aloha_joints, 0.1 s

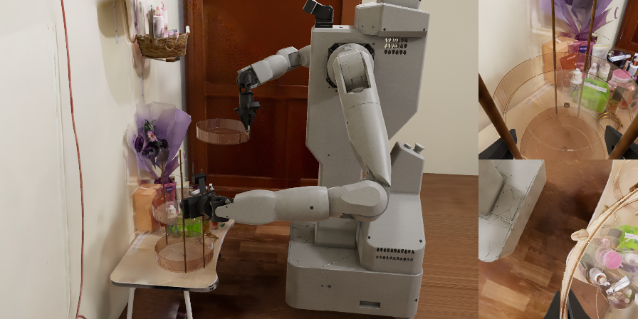R joints -72 -60 86 128 -16 -37 64, 378 -88 673, -11 36 -93, 91 41 5, 6. L joints -15 37 10 -96 25 5 54, 513 362 540, 62 -73 -28, -76 -65 0, 76. Camera 145 1791 1233, 13 -93 -34, -99 -14 0
[-0.269, 0.646, 0.178, -1.667, 0.432, 0.083, 0.945, 0.84, -1.257, -1.054, 1.503, 2.234, -0.278, -0.646, 1.125, 0.07]

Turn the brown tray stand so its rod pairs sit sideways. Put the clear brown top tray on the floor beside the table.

[-0.213, 0.673, 0.149, -1.607, 0.439, 0.062, 1.013, 0.78, -1.215, -1.126, 1.526, 2.243, -0.268, -0.627, 1.090, 0.00]
